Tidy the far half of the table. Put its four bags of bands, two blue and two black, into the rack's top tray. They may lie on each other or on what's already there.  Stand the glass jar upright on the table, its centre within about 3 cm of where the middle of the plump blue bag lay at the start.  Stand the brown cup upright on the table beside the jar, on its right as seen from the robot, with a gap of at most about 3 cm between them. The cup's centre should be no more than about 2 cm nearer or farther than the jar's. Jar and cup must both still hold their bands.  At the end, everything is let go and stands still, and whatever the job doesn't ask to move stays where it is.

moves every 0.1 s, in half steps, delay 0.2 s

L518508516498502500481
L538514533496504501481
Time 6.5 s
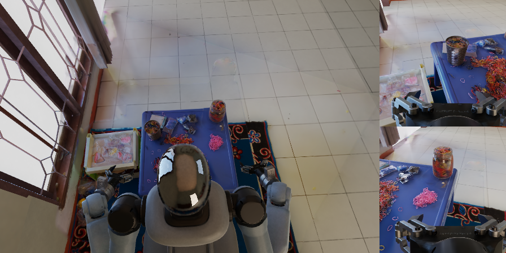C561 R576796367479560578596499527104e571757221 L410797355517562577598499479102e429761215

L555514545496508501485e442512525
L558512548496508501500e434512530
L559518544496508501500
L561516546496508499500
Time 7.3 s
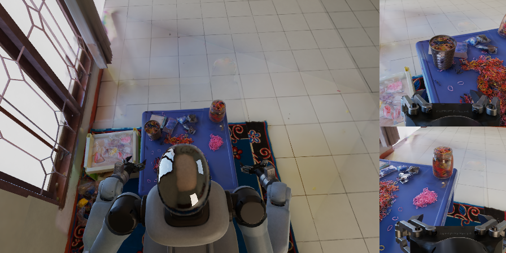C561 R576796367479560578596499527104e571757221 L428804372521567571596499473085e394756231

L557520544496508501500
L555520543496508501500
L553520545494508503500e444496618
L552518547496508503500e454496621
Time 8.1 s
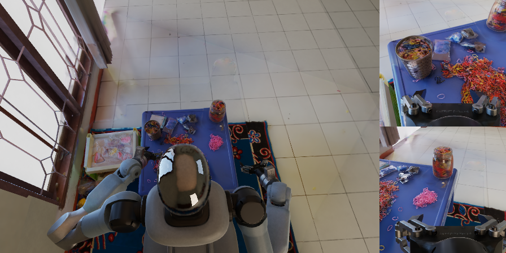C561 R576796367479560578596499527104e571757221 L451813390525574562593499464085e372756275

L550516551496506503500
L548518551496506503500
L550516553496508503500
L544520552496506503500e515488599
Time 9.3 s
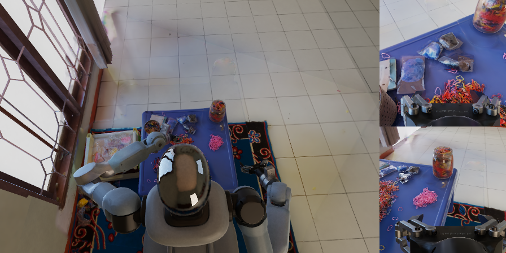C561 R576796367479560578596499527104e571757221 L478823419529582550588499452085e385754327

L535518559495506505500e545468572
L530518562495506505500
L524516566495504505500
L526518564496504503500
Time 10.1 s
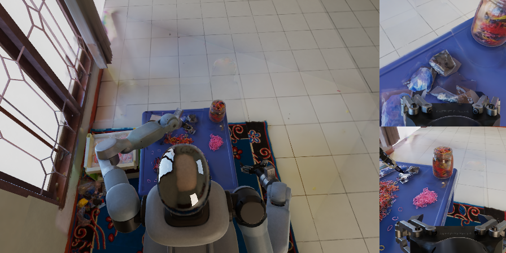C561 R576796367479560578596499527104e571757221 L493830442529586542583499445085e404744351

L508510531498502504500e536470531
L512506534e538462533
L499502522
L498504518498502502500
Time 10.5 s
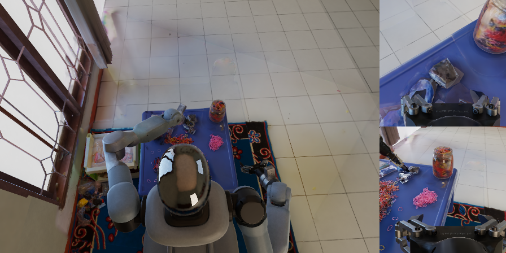C561 R576796367479560578596499527104e571757221 L495832448528587541583500444085e412738358

L504504517e524472519
L503502521e525466521
L498502518
L499502510
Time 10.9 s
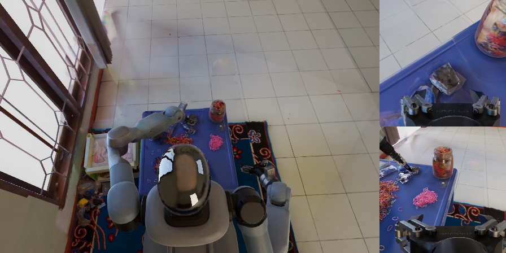C561 R576796367479560578596499527104e571757221 L497833451528588539582499443085e416735361

L501502508500500502500
L505502511e522472515
L504502513500502502500e526468517
L496500514
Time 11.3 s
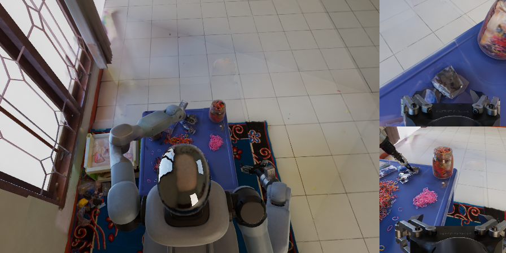C561 R576796367479560578596499527104e571757221 L498833453528588539582499443085e419732363

L495500507
hold
hold
hold
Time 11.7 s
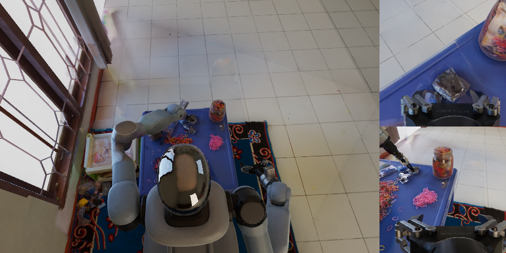C561 R576796367479560578596499527104e571757221 L497834454527588539582500443085e422730364

L503504504
L505510507
L505514507
L503518504e523494507
L503518504e523492507
L501512510
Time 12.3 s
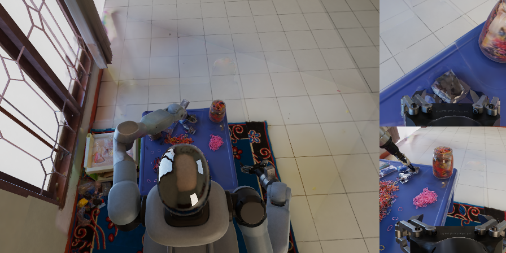C561 R576796367479560578596499527104e571757221 L499836455528588539582499443085e424730365

L497506508
L499508504
L502514502
L502514502
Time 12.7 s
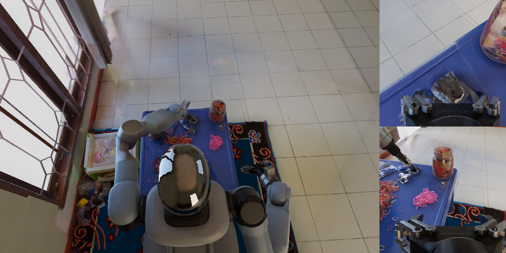C561 R576796367479560578596499527104e571757221 L499837456527588539582500443085e427729365

L502514502
L499514504e518498504
L502512502e518496504
L498504504500500502460
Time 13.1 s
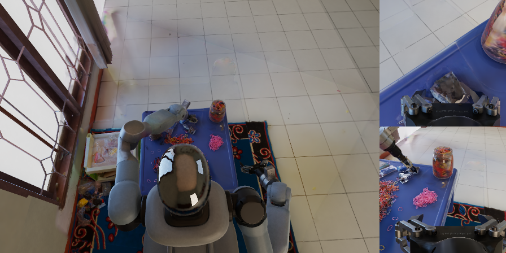C561 R576796367479560578596499527104e571757221 L500840457528588539582499443085e430730366

L498500504500500500460
L498500502500500500469
L494504499500500502485
L494504499500500502485
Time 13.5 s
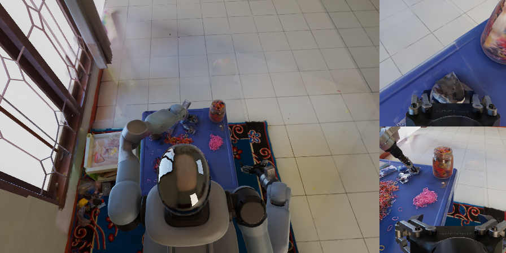C561 R576796367479560578596499527104e571757221 L501839457528588539582499442059e431730366

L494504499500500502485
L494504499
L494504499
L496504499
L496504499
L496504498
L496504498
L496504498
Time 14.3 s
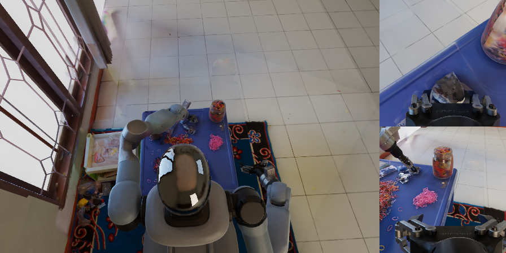C561 R576796367479560578596499527104e571757221 L500839457527588539582500443059e429728366

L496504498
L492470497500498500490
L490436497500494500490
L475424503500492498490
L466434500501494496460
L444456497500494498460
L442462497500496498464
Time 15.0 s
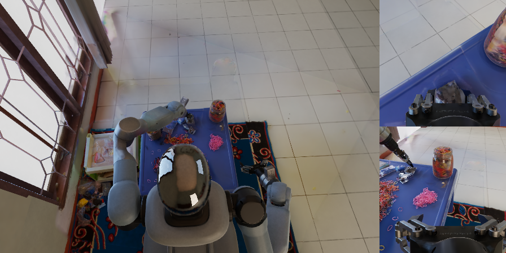C561 R576796367479560578596499527104e571757221 L493829457524589540585500447037e423723366

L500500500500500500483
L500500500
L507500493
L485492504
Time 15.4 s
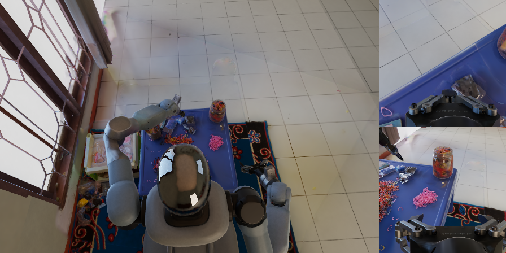C561 R576796367479560578596499527104e571757221 L487827456523589539585501448000e416720365

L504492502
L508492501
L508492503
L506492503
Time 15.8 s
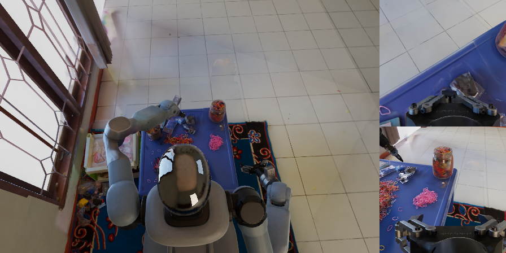C561 R576796367479560578596499527104e571757221 L485827456523589540585501448000e416720364

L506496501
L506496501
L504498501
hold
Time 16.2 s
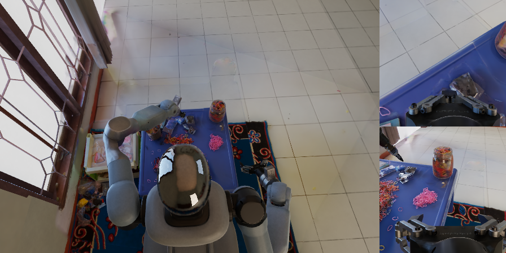C561 R576796367479560578596499527104e571757221 L486827457523589540585501448000e416720365

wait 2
L511506495500508500540
L522514489500516498540
L518520488500518500540
L509520489500516502540
L505516493500510502540e515488506
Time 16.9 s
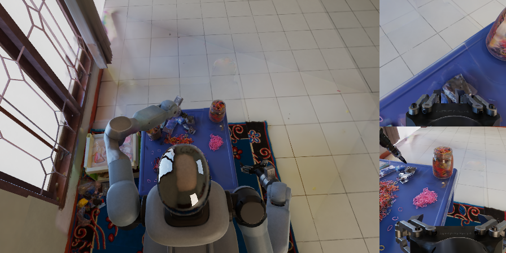C561 R576796367479560578596499527104e571757221 L490828455529588538580500440040e417720365

L505514495500508500535e515486506
L502510498502508502520
L498510498502508502508
L502508496500508500500
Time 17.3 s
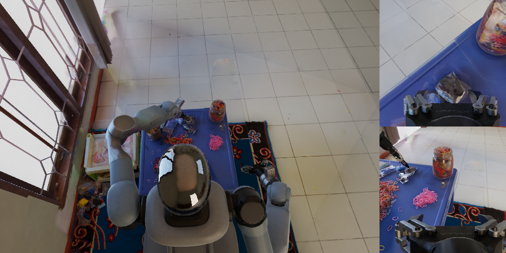C561 R576796367479560578596499527104e571757221 L492830453531588536576500435085e420719366

L501510496500506500500
L498508498
L501510496500504502500
L503512494500506502500e512494504
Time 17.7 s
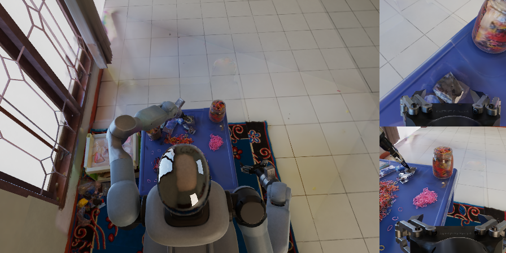C561 R576796367479560578596499527104e571757221 L493831453533588535573499432086e421718366

L501510496
L492504499
L494500503
L494502501
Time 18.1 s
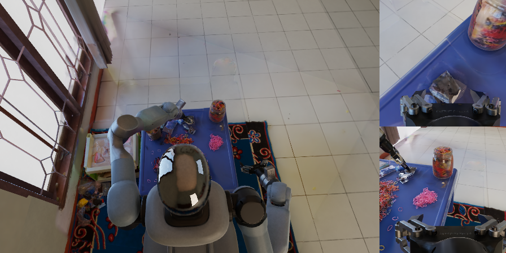C561 R576796367479560578596499527104e571757221 L495832452534588534571499429086e422718367

L494504501
L494504501
L496502501
hold
hold
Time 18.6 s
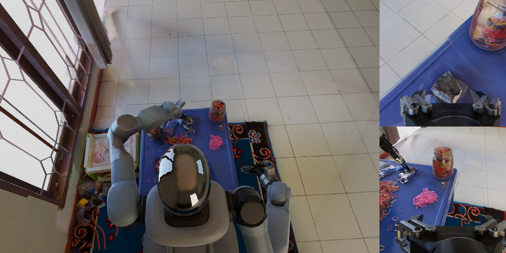C561 R576796367479560578596499527104e571757221 L494832452534588534571500430086e422718367

L500508500
L500514500
L502520500
L502520500
L502518502
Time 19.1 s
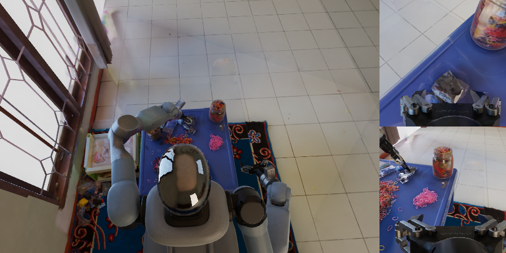C561 R576796367479560578596499527104e571757221 L494834453534588534571500430086e423720367

L502518502
L502512502
L504510502
L503510504
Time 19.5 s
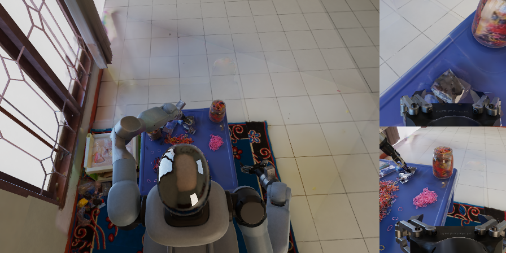C561 R576796367479560578596499527104e571757221 L494837453534588534571500430086e425722367

L504512502
L504512502
L506512503
L506512503
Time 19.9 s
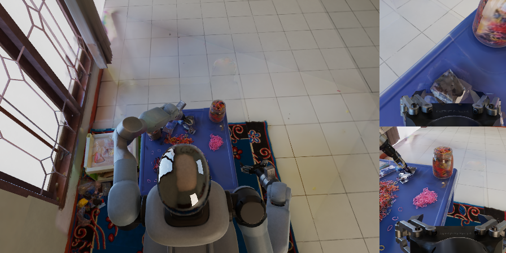C561 R576796367479560578596499527104e571757221 L495839454534588534571500430086e426723367

L502508502500500500460
L500504500500500500460
L500500500500502500468
L496504498500500502486
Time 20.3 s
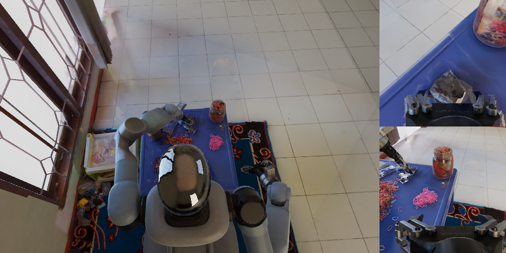C561 R576796367479560578596499527104e571757221 L496840454534588534571499430060e428724367

L496504498500500502486
L498504498500500502486
L498504498
L498504498
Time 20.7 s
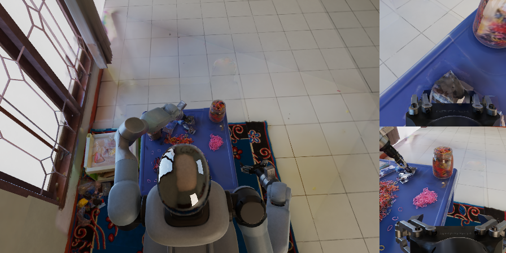C561 R576796367479560578596499527104e571757221 L496839454534588534571500430060e427723367

L498504498
L498504498
L498504498
L498504498
L498504498
L498504498
L494468497500496500490
L492434497500492500490
L467408506500490498490
L442404509500490498490
L420416510502488498490
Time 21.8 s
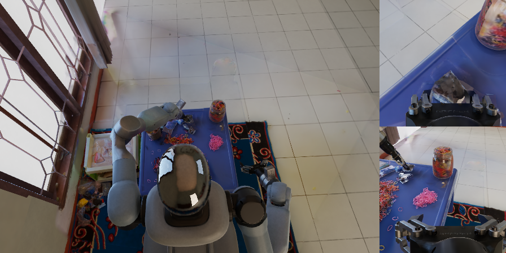C561 R576796367479560578596499527104e571757221 L490828454531588535575500434060e419716366

L425424506502490498490
L436442500500492498490
L441452502500492498490
L440464498500492498490
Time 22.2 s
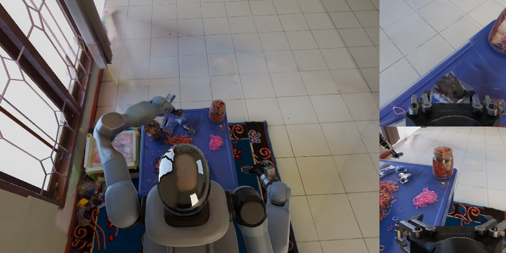C561 R576796367479560578596499527104e571757221 L475817455529588538579500439060e408708362

L438468498502492500490
L434474495500492500490e466464480
L435478492500492498490e468462480
L428482493502492500490
